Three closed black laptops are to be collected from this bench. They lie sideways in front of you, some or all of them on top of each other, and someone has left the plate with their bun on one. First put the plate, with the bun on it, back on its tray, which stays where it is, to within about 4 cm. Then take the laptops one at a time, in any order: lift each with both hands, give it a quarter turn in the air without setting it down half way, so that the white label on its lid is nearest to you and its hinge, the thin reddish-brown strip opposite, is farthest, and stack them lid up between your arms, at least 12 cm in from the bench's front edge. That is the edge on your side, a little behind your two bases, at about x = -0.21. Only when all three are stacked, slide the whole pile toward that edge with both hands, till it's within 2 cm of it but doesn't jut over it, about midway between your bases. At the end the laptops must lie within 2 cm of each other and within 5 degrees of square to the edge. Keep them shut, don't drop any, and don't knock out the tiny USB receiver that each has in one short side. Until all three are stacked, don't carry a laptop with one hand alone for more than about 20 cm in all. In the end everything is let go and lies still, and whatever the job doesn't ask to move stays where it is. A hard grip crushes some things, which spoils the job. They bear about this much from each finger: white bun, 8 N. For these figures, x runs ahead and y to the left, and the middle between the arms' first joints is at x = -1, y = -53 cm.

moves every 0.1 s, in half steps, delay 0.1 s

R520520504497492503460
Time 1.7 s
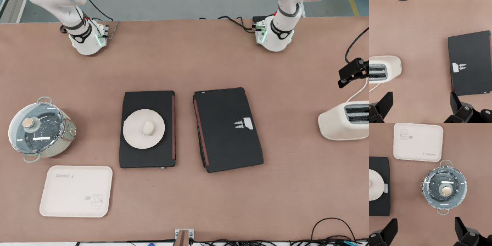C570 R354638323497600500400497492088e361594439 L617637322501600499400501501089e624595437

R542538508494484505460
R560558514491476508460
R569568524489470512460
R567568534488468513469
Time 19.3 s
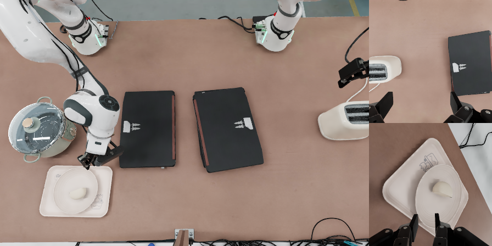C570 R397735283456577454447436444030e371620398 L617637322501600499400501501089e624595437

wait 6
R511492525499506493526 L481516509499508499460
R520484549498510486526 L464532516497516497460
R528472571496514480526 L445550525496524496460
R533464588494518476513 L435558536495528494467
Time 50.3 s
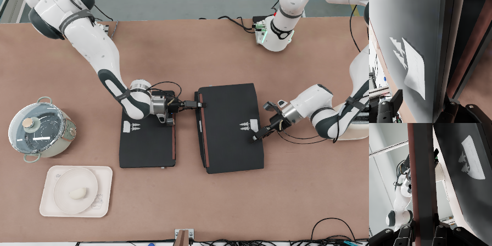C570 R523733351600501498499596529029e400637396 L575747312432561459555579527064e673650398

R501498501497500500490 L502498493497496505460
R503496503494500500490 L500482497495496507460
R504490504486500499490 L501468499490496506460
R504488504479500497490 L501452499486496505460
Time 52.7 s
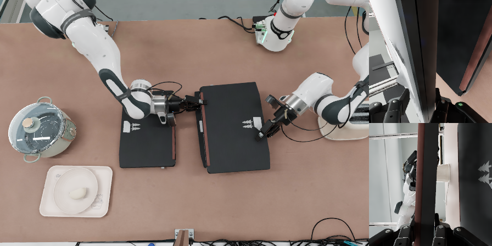C570 R524730352600497499503600499029e401637397 L578732309434548441554584507044e692666414

R492498494491504502490 L488500511
R493498493494504502490 L490504509
R496498493 L491506508
R499498490 L494506505
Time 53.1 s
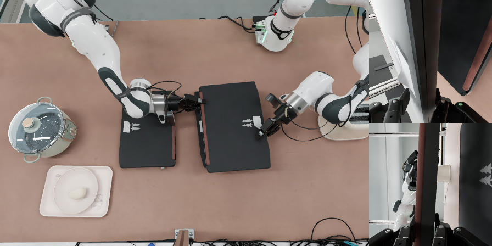C570 R523730353600498498502600496029e401636398 L577731310434547442554584507044e692666415

R499498490 L496506504
R501500489 L496506504
R501500492 L496506504
R501500492 L496506504
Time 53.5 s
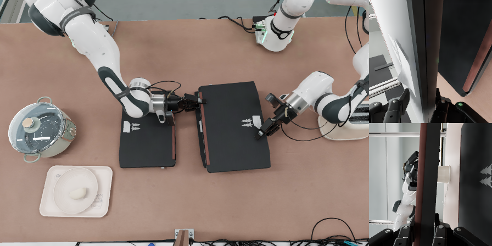C570 R523730353600498498502600495029e400635398 L577731310434547442553584507044e692666415

R501500492 L496506504
R502500493 L496504504
R502500493 L496504504
R502500493 L496504504
R502500493 L496502504
R502500493 L496502504
R502500493 L496502504
R502500493 L496502504
R502500493 L496502504
R495490497501500499490 L485490508499502496490
R486482502502500496490 L478478511500502494490
R470472508502498493490 L463462522499500490490
R454464514504496489490 L448446532499498487490
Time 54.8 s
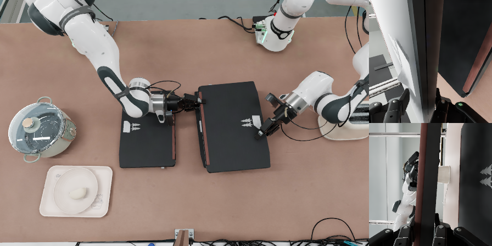C570 R522729353600498497502600495029e400635398 L576731310434547442553584508044e692665415

R439460519502490485490 L439436549501492483490
R430460524504484483490 L437432564501486480490
R445468522502484485490 L451444562502486485490
R449470527502480487490 L456448571502484485490
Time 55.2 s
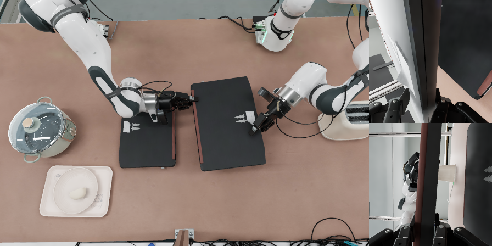C570 R512725354600492500508600495030e395631398 L568723313439551439558581509044e692661415

R451470530502476487490 L458452577501480486490
R457472527502476487490 L463456573501482489490
R454468527504472486490 L458454580501478489490
R452466527505470485490 L457452584498476489490
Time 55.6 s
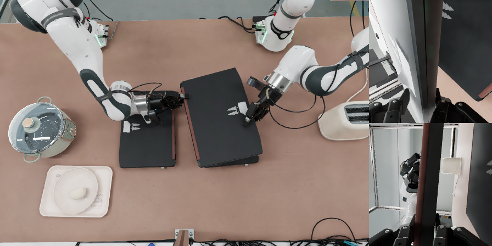C570 R502723357599487509514599493031e390630396 L561717323450555434562577516044e692653417

R462468523507472486490 L461458574498478489490
R462468523508468488490 L460460578499476490490
R462470523509466489490 L460462581501476489490
R468474518509470489490 L463468570501478492490
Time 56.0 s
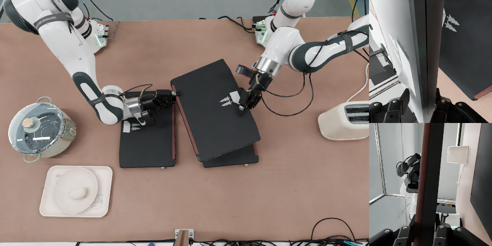C570 R494721360597484519518598494031e387630394 L556712333459556428563575523044e690648418

R468476515509468489490 L460470570499476490490
R465478512510466491490 L457472570499474490490
R473480508510468491490 L459476560499476490490
R473482508510464491490 L458476564499476490490
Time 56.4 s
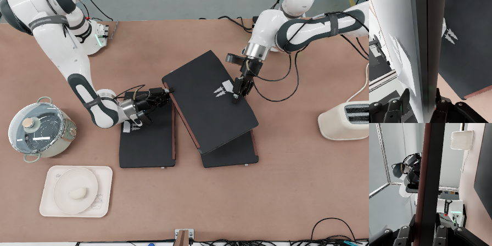C570 R486719363593482531520598497031e385631393 L552710345470558425560573533044e685642415

R474484510512462492490 L456478565499474490490
R478484509512464492490 L459480560498478491490
R478486511510464494490 L458482564498476491490
R478486514512462495490 L455484567496476493490
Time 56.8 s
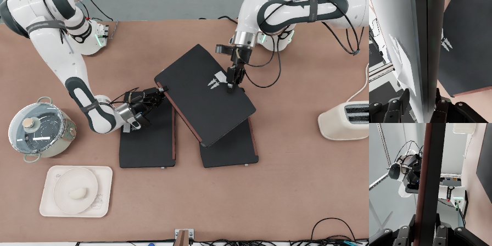C570 R480719366587481545521598500031e384634391 L547709357483559421555572542044e673634407

R481484514512464495490 L457484560498478491490
R481486514512464495490 L454484562496476493490e362434464
R479486516510464496490 L451486565496476493490e351434474
R481486514511466498490 L451484556496478493490
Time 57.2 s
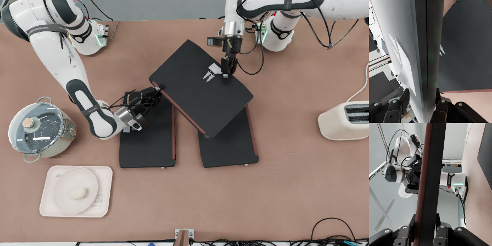C570 R476719369580482557520598503031e384637390 L544710370494559419547573550044e656627401

R478488517511464498490 L447486558496478493490
R476490518510462499490 L444488560496476493490
R479494519510464499490 L447490552496478493490
R480498520508464501490 L447496555496478493490
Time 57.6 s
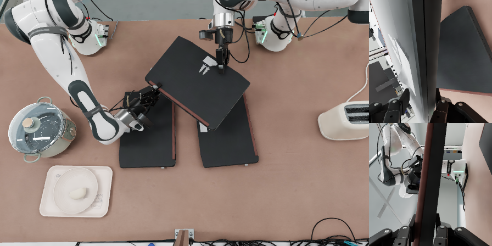C570 R472719371572484567518598503031e384639389 L540712383503557418540575554044e637621399

R480500523508464503490 L447502558495478494490
R483500523508468503490 L449500548495480494490
R483500526507468505490 L450504552493478495490e359478539
R481500530505466506490 L448506556492478494490e355484548
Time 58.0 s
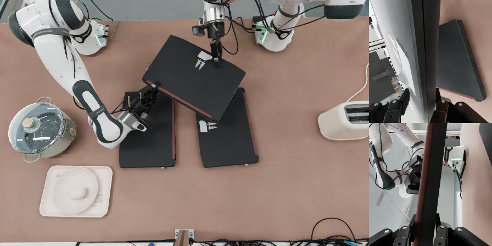C570 R470720373565488575516599502031e386641388 L536715392510555417532577555044e619618400

R484500527505470506490 L452502545492480494490
R484500530502468506490 L451504551489478494490
R484502533501468507490 L451508554489478494490
R484502533502470509490 L453506547489480494490
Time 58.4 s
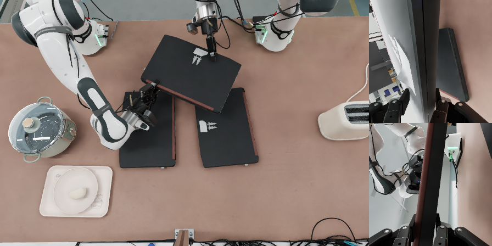C570 R469722377556495583513599498031e388642389 L532720404518551416523581554044e599618407

R483504539501470510490 L453510552489478494490
R483506541499470508490 L453514555488478492490
R485506543498472510490 L454514551488478492490
R483510547495472510490 L455520555485476492490e382564551
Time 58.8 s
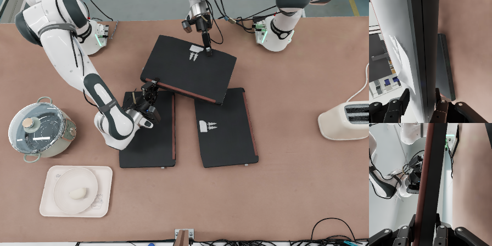C570 R468723381547501588511599493031e391641390 L528725414523546414515585550044e583622414

R484514551494472511490 L458526558484474490490e382578554
R485516553491474511490 L461530556484472490490
R485520556490474509490 L462534557482472489490
R485522561488476511490 L464536559481472487490
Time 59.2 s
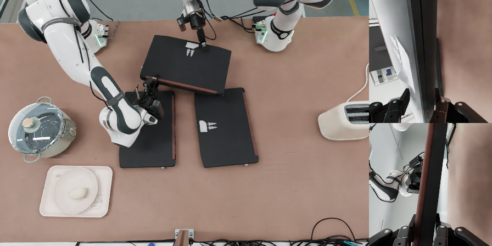C570 R468724385538508592509599488031e393639392 L524730424528541413508589545044e570628422

R485524561488478511490 L467536556482472486490
R483528566490478509490 L469538559483472483490
R481530570490480509490 L469536562484472482490
R481532570491480508490 L472534559487472482490
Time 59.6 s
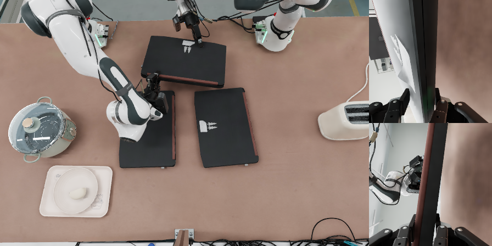C570 R469727392528518594508598479031e397636396 L520739436535535413500593537044e556641432

R481534573493480507490 L473532564488474481490
R483536574493480507490 L478532565488472481490e448592589
R483536568495482507490 L481528560491474481490e456586587
R483534568495484507490 L484526560493474480490
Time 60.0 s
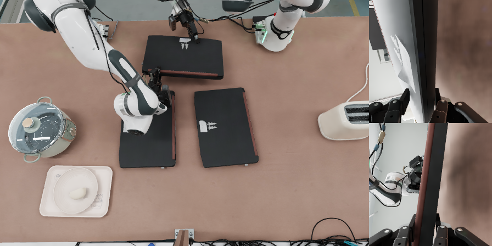C570 R469731401520522595509597475032e400634399 L516746448542531415496594533044e549652443

R480532565497484505490 L487520554493476480490
R479528558497486505490 L489514545494478478490
R480524553498488504490 L492508536494480478490
R480520544500490506490 L497504527496482477490
